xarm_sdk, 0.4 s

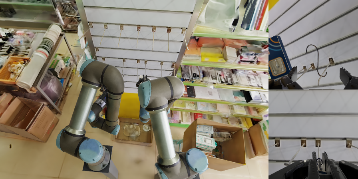R 563 11 1302, 100 5 -3, 5 -100 0, 16. L 485 226 1260, 90 -40 -15, 43 83 36, 87. Camera -165 45 2235, 55 3 -84, 8 -100 1
right.set_servo_cartesian([563.2, 11.2, 1301.7, -177.5, -88.3, 0.4])
right.set_gripper_position(155)
left.set_servo_cartesian([484.5, 226.2, 1260.0, 112.1, 66.9, 86.6])
left.set_gripper_position(845)

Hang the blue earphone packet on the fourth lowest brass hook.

right.set_servo_cartesian([566.2, 11.1, 1300.5, -177.8, -88.9, 0.6])
right.set_gripper_position(35)
left.set_servo_cartesian([484.6, 226.0, 1259.9, 112.0, 67.0, 86.5])
left.set_gripper_position(850)
